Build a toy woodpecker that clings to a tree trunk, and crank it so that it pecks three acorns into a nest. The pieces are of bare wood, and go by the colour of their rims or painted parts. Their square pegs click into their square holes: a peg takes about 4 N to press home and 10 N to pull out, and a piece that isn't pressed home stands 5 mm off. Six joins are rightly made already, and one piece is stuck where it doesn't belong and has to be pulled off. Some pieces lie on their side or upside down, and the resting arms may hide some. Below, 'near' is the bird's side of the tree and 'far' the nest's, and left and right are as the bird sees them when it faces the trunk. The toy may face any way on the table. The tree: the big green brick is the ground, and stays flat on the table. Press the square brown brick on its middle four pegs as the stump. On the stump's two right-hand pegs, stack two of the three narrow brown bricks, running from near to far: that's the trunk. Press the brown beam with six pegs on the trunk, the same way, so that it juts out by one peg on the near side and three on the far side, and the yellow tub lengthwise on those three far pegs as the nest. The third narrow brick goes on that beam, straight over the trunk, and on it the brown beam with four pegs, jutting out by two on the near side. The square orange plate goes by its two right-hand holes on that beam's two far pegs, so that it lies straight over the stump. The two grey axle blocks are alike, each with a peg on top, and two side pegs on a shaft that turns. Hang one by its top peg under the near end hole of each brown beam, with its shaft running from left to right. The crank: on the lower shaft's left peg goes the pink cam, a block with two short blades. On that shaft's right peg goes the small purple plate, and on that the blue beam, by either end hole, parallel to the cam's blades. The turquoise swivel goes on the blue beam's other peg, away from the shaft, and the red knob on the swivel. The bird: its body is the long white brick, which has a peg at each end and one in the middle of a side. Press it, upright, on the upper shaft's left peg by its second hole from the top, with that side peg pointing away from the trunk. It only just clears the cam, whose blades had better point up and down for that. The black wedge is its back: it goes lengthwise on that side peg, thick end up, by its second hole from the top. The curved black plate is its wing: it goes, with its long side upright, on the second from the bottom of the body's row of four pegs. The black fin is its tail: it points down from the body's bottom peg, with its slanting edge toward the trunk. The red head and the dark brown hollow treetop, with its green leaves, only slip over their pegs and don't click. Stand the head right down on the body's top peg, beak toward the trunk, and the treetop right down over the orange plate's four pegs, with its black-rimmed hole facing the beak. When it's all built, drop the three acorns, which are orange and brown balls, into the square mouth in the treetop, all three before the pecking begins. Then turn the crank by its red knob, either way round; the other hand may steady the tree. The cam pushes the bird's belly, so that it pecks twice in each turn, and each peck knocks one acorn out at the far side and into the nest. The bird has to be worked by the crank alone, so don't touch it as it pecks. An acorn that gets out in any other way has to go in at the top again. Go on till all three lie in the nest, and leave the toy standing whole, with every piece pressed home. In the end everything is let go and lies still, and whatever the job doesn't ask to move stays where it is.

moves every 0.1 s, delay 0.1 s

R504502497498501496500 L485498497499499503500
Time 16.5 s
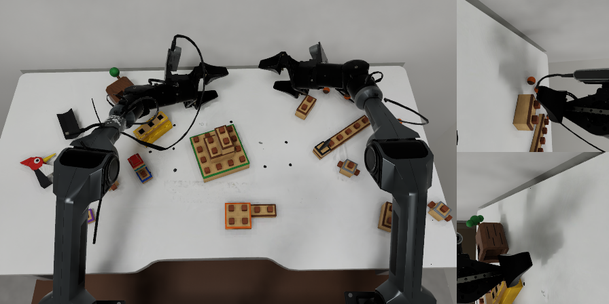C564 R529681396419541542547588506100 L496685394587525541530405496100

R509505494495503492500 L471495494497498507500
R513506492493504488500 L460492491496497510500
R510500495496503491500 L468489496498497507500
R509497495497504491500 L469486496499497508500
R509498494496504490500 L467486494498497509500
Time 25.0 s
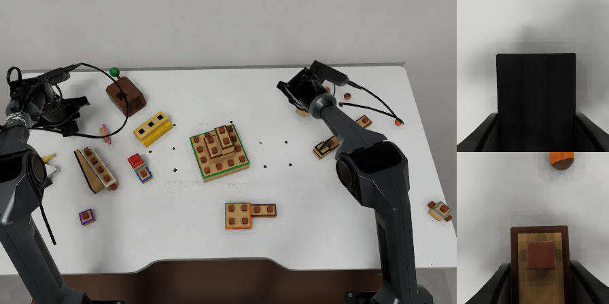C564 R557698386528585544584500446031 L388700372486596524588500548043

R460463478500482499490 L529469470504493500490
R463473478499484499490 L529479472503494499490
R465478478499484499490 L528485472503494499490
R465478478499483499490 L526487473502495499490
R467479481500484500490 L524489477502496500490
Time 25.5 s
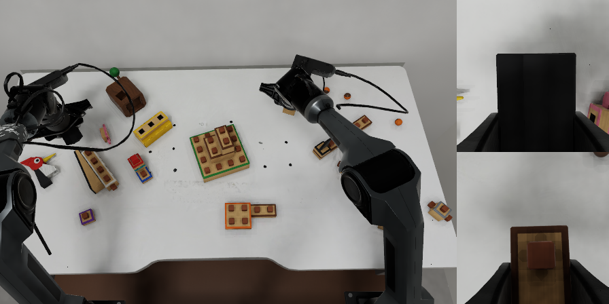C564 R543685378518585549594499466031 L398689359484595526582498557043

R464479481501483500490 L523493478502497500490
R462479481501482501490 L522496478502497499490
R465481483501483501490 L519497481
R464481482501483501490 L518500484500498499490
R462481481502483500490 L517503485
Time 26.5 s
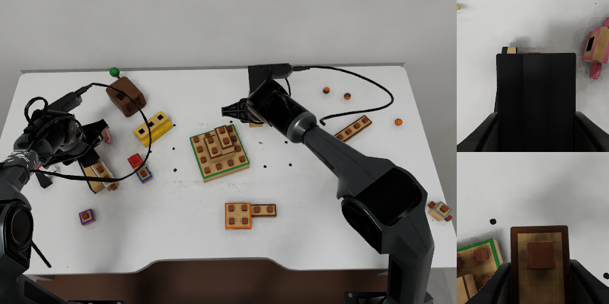C564 R517675362497586552600498509031 L410690344483596524578498563043

R465486482501487501490 L505519499
R473487488502490501490 L504515500
R474489488502491502490 L503509500
R476491489502492501490 L503505500
R478491491502493502490 L503503500
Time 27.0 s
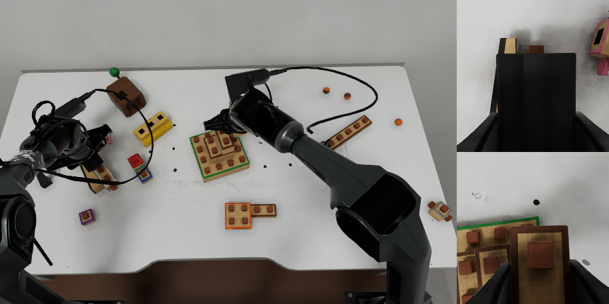C564 R506673356489586550597498524031 L411694343484596523577498563043

R480495493502493502490 L503503500
R482498495502494502490 L503503500
R485501496502495502490 L503503500
R488503496501496501490 L502502500
R491505497500497501490
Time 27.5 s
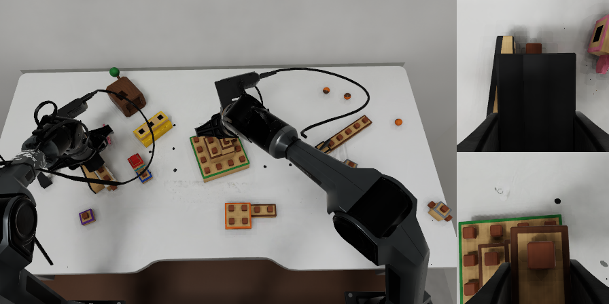C564 R501673354485585551595499530031 L411695343484596523578498563043

R493507499
R494509499
R495511499
R495509500
R495505500
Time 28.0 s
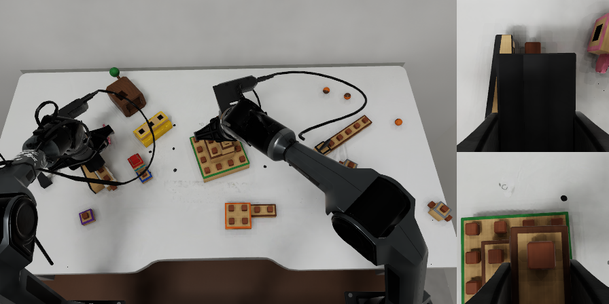C564 R500676353484585550595499531031 L411695343484596523578498563043

R496502500
R496501500
R496501500
R496500500
R496500500
R497500500
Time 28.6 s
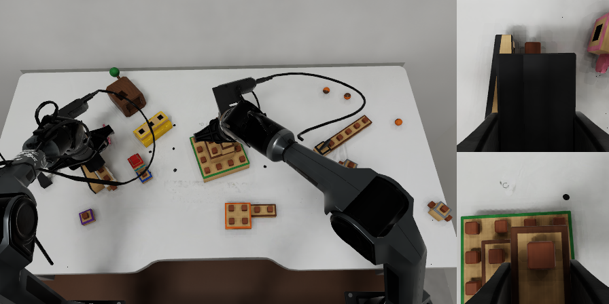C564 R500677353484585550595499532031 L411695343484596523578498563043

R498499501
R499498501
R499498501
R499498501
R499498501
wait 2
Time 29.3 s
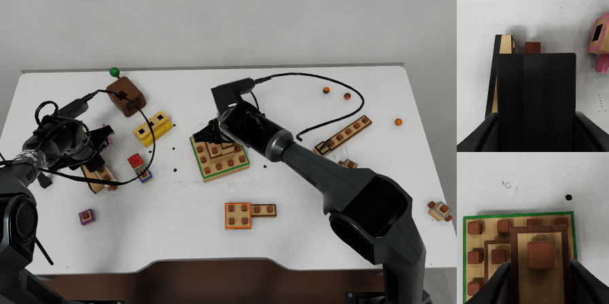C564 R499677353483585550595499532031 L411695343484596523578498563043

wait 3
R500501499500499500490 L500500499499500500490
R499501498 L501500498498501500490
R499502498500498500490 L501502498
R499503498 L501502498
R500503498
R501504497
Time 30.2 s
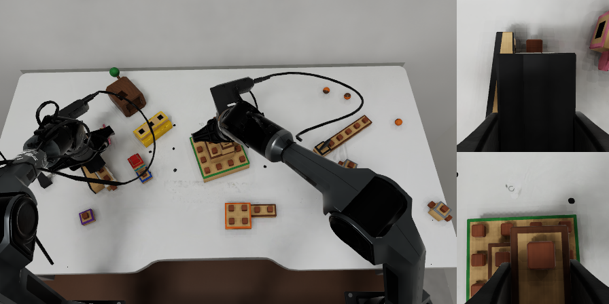C564 R499677353482584551594500533031 L412696343484596522578499563043

R501504497
R502504497
R501503497
R501501498
hold
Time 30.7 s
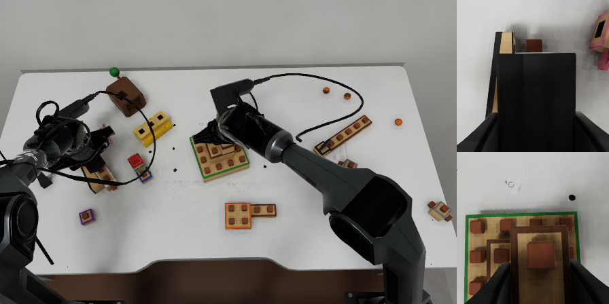C564 R499678352483585550594500534031 L412696343484596522578499562043

hold
hold
hold
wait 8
R500501500499500499490 L500502500498500500490
R501502500 L501503499
